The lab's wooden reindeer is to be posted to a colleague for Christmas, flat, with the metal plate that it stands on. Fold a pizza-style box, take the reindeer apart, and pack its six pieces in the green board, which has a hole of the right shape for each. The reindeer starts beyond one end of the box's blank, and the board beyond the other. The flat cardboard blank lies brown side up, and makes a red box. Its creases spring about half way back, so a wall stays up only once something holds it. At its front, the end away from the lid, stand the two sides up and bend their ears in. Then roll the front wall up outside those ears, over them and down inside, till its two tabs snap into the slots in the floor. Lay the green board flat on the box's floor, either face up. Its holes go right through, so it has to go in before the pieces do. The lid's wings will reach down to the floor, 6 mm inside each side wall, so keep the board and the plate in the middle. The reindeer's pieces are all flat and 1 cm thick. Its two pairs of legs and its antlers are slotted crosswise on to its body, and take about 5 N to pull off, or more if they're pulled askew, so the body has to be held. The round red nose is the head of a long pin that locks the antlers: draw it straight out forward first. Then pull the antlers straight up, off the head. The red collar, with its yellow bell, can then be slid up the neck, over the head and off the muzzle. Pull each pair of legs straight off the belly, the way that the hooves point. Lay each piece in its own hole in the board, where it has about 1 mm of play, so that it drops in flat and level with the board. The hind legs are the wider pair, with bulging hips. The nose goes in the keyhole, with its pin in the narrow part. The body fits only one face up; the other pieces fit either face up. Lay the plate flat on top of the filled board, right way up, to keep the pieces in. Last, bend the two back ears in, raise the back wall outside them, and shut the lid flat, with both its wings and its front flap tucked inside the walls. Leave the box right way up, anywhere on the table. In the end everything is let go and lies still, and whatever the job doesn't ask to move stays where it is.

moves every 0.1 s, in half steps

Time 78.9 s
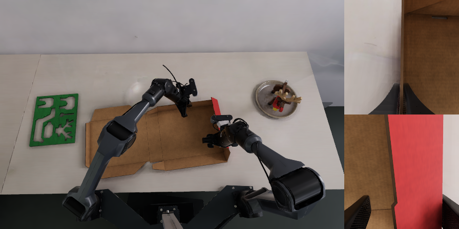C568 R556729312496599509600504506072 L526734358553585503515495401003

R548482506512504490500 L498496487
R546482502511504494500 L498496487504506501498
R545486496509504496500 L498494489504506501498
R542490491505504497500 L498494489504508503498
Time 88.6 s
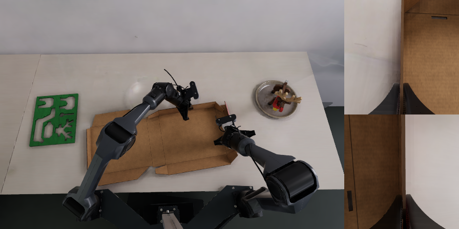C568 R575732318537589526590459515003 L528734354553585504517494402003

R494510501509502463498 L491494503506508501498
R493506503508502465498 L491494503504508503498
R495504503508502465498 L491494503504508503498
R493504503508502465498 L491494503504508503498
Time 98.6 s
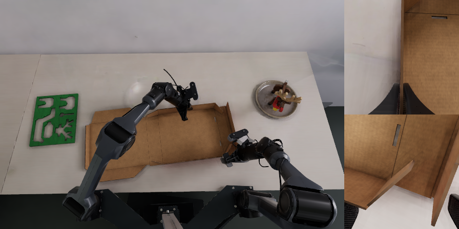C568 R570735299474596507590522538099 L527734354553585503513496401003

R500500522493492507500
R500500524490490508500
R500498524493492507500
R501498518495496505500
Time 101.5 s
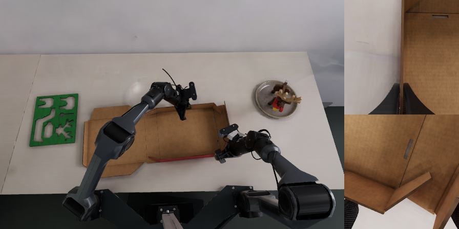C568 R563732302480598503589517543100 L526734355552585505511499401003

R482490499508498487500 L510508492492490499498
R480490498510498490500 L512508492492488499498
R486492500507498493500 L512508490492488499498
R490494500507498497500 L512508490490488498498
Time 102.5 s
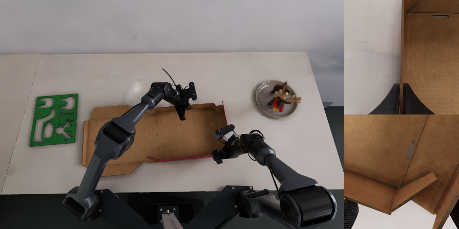C568 R561731302486599506590510543100 L525734355551586505511500401003

R494496501 L514508490490488498498
R494498501 L514508490490488498498
R495498503 L514508490491488496498
R495498503 L514508492491488496498
R496498501 L514510490490488498498
R496498501 L514508490490488498498
R496498501 L514508490491488496498
R495498503 L514508490491488496498
R496498501 L514508490491488496498
R496498501 L514508490490488498498
R495498503 L514508490490488498498
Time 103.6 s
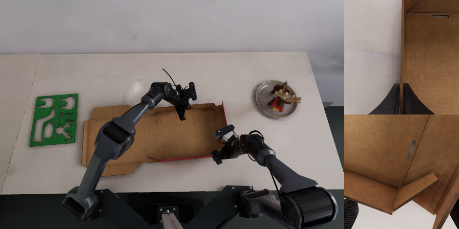C568 R561731301486599506589510544100 L525734355551586506510500401003

R498498502 L514508490491488496498
R498498502 L514508490491488496498
R505496505505500495500 L514508492491490496498
R515494507508502489500 L514508492490490498498
R523496508505502493500 L512508492490492498498
R527498507502500498500 L513508494492492497498
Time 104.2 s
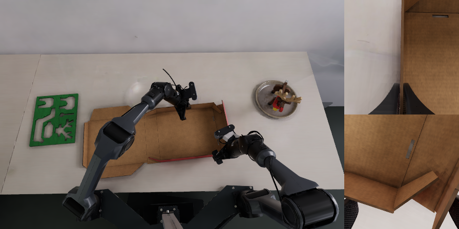C568 R562731302489599508590507543100 L525734355551586506512499401003

R526502505 L511508494492494497498
R522502502499498504500 L511508494494496497498
R516508499496500511500 L509508494
R513514498491500517500 L509506496494500497498
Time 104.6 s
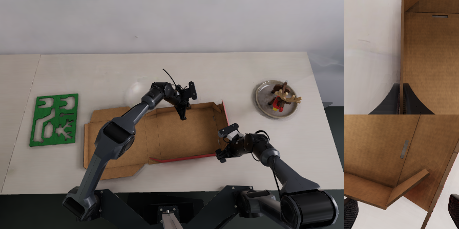C568 R565731303484598509589510544100 L525734355551586506513499401003

R509520494486500520500 L509508496
R505516493489498514500 L509508496
R506512491493498507500 L509506494
R505508493493498503500 L507506493
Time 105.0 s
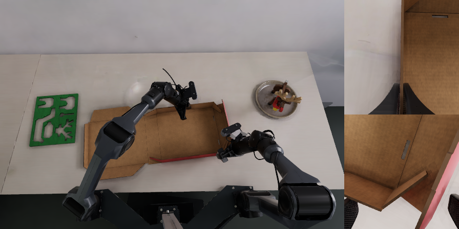C568 R565732303477597506588518544100 L526734355552585505513498401003

R506506491 L507506493
R505506493 L507506493
R503504492 L507508493
R503504492 L507508493
R503504492 L507506495
R503504492 L507506495
R503504492 L507506493
R503504494 L507506493
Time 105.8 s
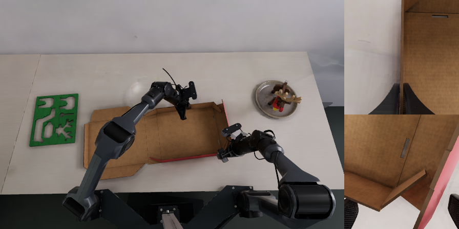C568 R565733303477597504588519543100 L526734355552585505513498401003

R503504494 L507506493
R503502496 L507506495
L507506493
L507506495
R492500499 L507506495
R482500499 L507506495
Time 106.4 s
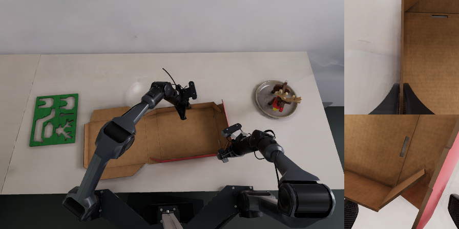C568 R565733303476597503588520543100 L526734355552585505513498401003

R476500500 L507506495
R471500501 L507506495
R471496503503500492500 L507506495
R471492503509502485500 L507506495
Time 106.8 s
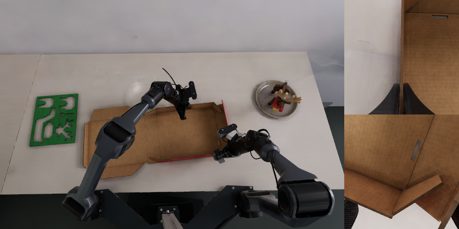C568 R561733302478598502588519543100 L526734355552585504512498401003

R471488503511502482500 L507506495
R471484505513500484500 L507506493498494500498
R469484505513500486500 L507506493496492499498
R464486506512500490500 L507506493496492499498
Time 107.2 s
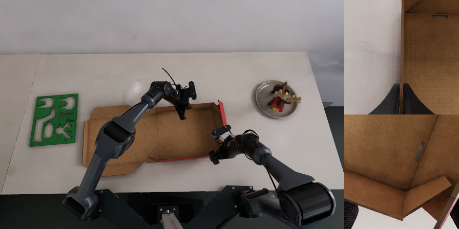C568 R558732301489599505590507543100 L525734355552585504511498401003

R472488507511500494500 L508506491494492501498
R470488507511498498500 L508506491494492501498
R468488507510498500500 L508506489494492501498
R466490506508498499500 L510506492494490499498
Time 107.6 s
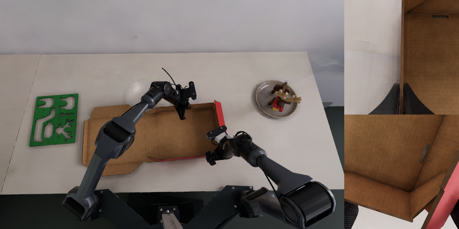C568 R556731301494599508590502544100 L525734355552585504510499401003

R468490507508498501500 L510506492494490499498
R468492507508498501500 L510506490494490501498
R470494507506498501500 L510506490494490501498
R474494508 L510506490494490499498
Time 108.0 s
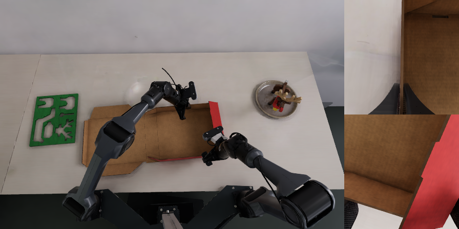C568 R552731301494599509590501544100 L525734355552585504510499401003

R482496509 L510506490494490499498
R486496508 L510506490494490501498
R488496508 L510506490494490501498
R488496508 L510506490494490499498
R490496508 L510506490494490499498
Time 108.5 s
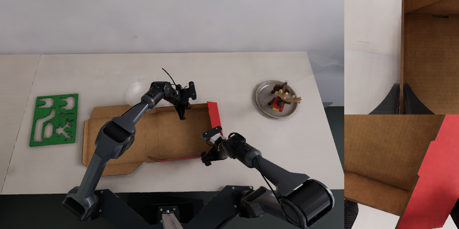C568 R551730300494599509590501544100 L525734355552585505510499401003

R490496508 L510506490494490501498
R490496508 L510506490494490501498
R490496508 L510506490494490501498
R492498509 L510506490494490499498
R492498509 L510506490494490499498
R492498509 L510506490494490501498
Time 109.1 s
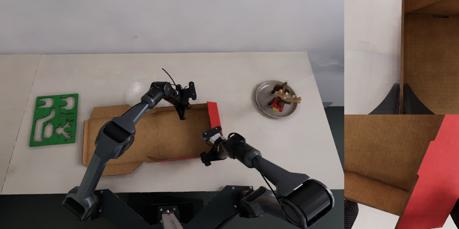C568 R551730300494599509590501544100 L525734355552585505510499401003

R492498509 L510506490492490501498
R492498509 L510506490492490501498
R492496509 L510506492494490501498
R495498507 L510506492494490499498
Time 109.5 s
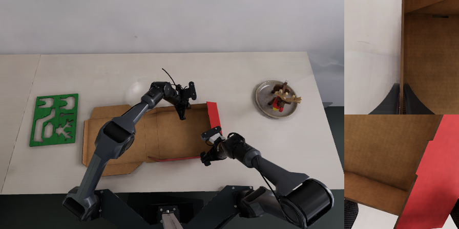C568 R551730300494599509590501544100 L525734355552585505510499401003

R495498507 L510504492494490499498
R495498507 L510506492494490501498
R495496507 L510506490494490501498
R495496507 L510506490492490501498
R495498507 L510506490492490499498
R497498508 L510506490492490501498
R497496508 L510506492494490501498
R497498508 L510506492494490499498
R497498508 L510506492494490499498
R497496508 L510506492494490501498
R493496507 L510506492490490500498
R489498506504502503500 L510504492486490500498
R487498506 L509504494484490499498
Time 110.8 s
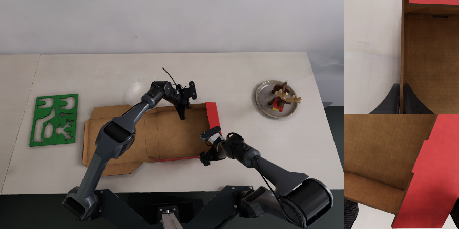C568 R550730301494599510590501544100 L526734355552585504510498401003

R485498505 L507504493484490499498
R489498504 L507504493486490500498
R493498505 L507504493490490500498
R495496505 L507504493490490500498
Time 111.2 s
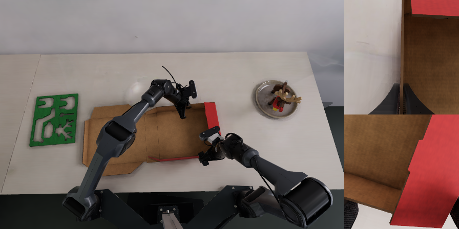C568 R549731301494599510590501543100 L526734356552585501510495401003

R495496505 L507504493492490499498
R496496501502492502500 L508504491492490501498
R498496500501486504500 L506504491492490501498
R501496496501478506500 L505504493492490499498
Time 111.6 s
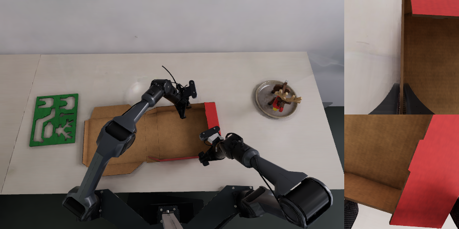C568 R549731301494599509589502545100 L526734356552585501510495401003

R503494494501474506500 L508504491492490499498
R501494496501480506500 L507504493492490501498
R499494496501486504500 L505504493492490501498
R496494497501492504500 L508504491492490499498
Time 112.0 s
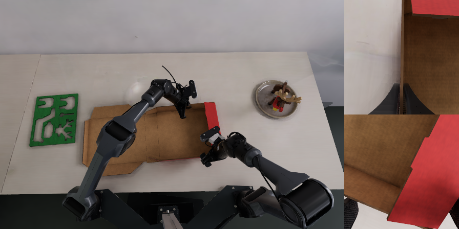C568 R550730300491599508586504551100 L526734356552585501510495401003

R496496497504492503500 L508504491492490499498
R496496497504494503500 L505504493492490501498
R496496497504494503500 L505504493492490501498
R496496497504494503500 L507504493492490499498
R496496497504494503500 L508504491492490499498
R496494497504494503500 L505504493492490501498
R496496497504494503500 L505504493492490501498
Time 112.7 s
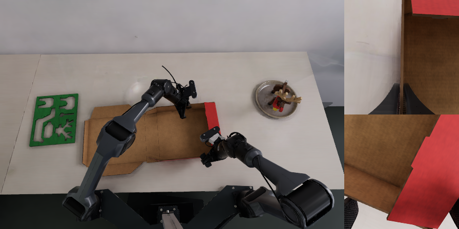C568 R550730300491599508585504552100 L526734356552585501510495401003

R496496499502494502500 L508504491492490501498
R496496499 L508504491492490499498
R496496499 L505504493492488499498
R498496500502500502500 L505504493494490501498
R500496502502504502500 L506506491496490501498
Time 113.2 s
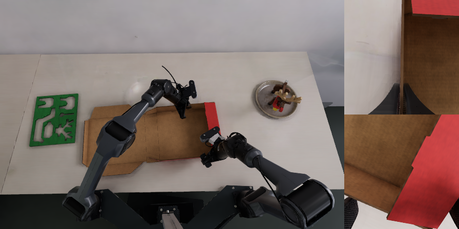C568 R550730300491599508585504552100 L526734356552585501510495401003

R503496505502508502500 L506506491496490499498
R505496507502512502500 L506506489496490499498
R505496507502510502500 L508506489496490501498
R503496505502508502500 L508506491494490501498
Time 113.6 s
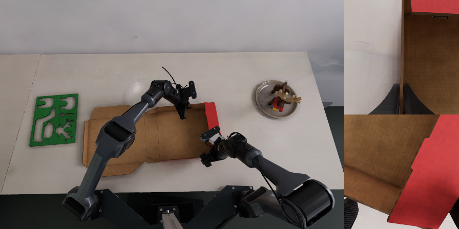C568 R550730300491599508586504551100 L526734355552585502511496401003

R503496505502508502500 L508506491494490501498
R503496505502508502500 L508506491494490501498
R506496503502502502500 L508506491494490501498
R506496499502496502500 L508506491494490501498
R509496497502490500500 L508506491494492501498
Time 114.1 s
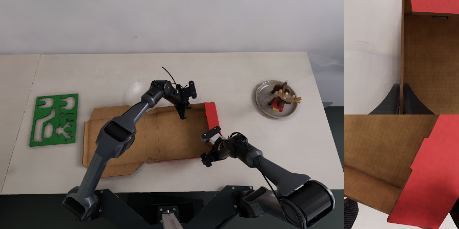C568 R551730300490599508585504552100 L526734355552585502512495401003

R507496497502486500500 L506504491496492501498
R507498495502484500500 L506504491496492501498
R507496495500484500500 L505506493496494501498
R505496495500488500500 L505506493496494499498
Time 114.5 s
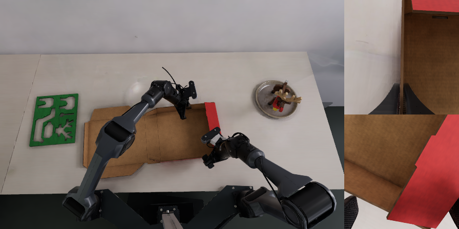C568 R551730300490599508581504558100 L526734355552585502512495401003

R503496496500494500500 L505504493496494499498
R502496498 L505504493496494501498
R502496498 L505506493496494501498
R502496498 L505506493494494501498
R502496498 L507506493494494501498
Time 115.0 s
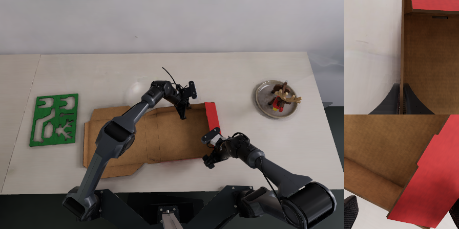C568 R552730300490599507581504559100 L526734355552585502512495401003

R502496498 L507504493496494499498
L507504495496492499498
L507504495496494499498
L505504493496494501498
